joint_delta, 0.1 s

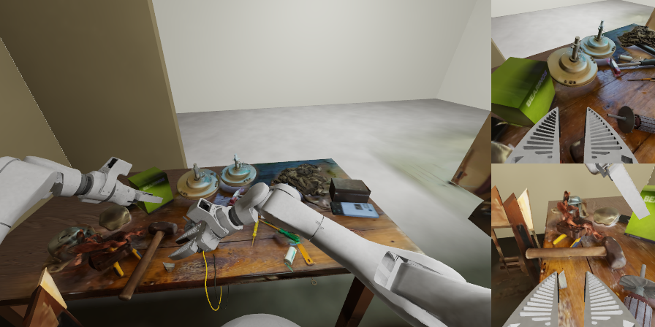R joints -40 -15 -50 -101 9 -48 43, 298 250 61, 7 80 -59, 99 -10 -2, 47. L joints 60 51 -8 -103 -16 62 -53, 470 370 132, 61 -35 -71, -50 -86 0, 47. Base. Camera -119 24 595, 87 0 -49, -3 -100 -4

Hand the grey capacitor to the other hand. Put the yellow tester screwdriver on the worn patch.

R497488528488508483500502 L500500500500500500500501 B500500500
